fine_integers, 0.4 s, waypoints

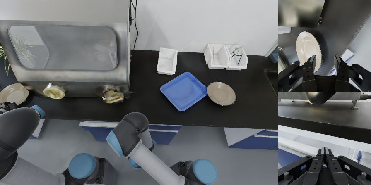R 303 155 -60, 87 40 -28, 42 -91 -1, 1. L 307 822 153, 58 30 -76, -66 -37 -65, 40. Camera -98 38 1069, 53 0 -85, 4 -100 2
30321,15486,-6018,-22718,-4891,-16969,113,30718,82192,15258,-21480,12658,-4911,3986

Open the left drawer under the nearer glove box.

28260,15487,-6467,-23065,-5136,-16514,10,31597,89934,11356,-19784,12782,-5877,4010
